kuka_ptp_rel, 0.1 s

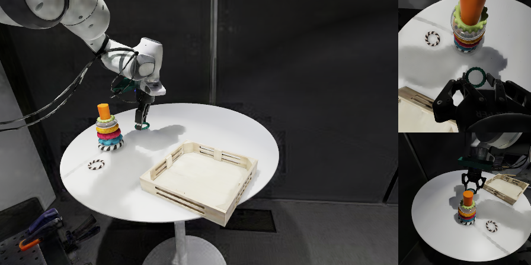R joints 15 45 11 -87 8 128 65, 613 321 93, -16 19 -97, 73 68 2, 64. Camera 184 -484 528, 61 64 -48, 72 -69 -1

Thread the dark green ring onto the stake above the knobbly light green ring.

PTP_REL {A1 0.31, A2 -2.06, A3 0.15, A4 -0.42, A5 0.09, A6 -1.57, A7 0.79}
GRIP(24.2)
